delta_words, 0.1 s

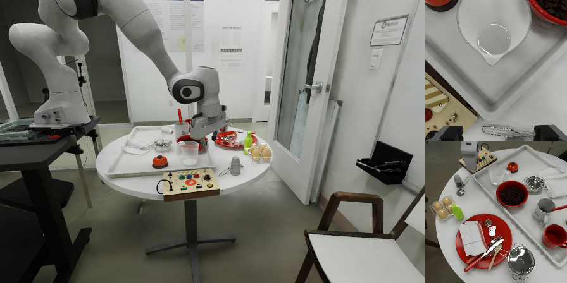R -13 305 818, 2 100 2, 57 -3 82, 56. Camera 441, 0 35 94, 100 0 0

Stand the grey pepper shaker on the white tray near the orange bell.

R right 32 down 5 near 10 tipaway 0 open 1
